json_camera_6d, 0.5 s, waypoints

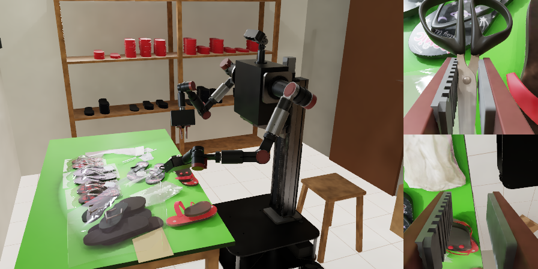R -104 14 2102, 7 100 -3, 98 -7 16, 21. L -152 181 1783, -47 39 79, 82 -15 56, 11. Camera 868, 0 -94 -34
{"right": {"position": [-0.104, 0.014, 2.102], "rotation": [-0.157, 0.040, 0.987, 0.985, -0.066, 0.160], "gripper": 0.021}, "left": {"position": [-0.152, 0.181, 1.783], "rotation": [-0.334, -0.909, 0.249, 0.818, -0.148, 0.556], "gripper": 0.011}}

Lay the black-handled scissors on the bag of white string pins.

{"right": {"position": [-0.104, 0.014, 2.102], "rotation": [-0.156, 0.040, 0.987, 0.985, -0.064, 0.158], "gripper": 0.021}, "left": {"position": [-0.169, 0.235, 1.715], "rotation": [-0.505, -0.843, 0.186, 0.666, -0.244, 0.705], "gripper": 0.005}}
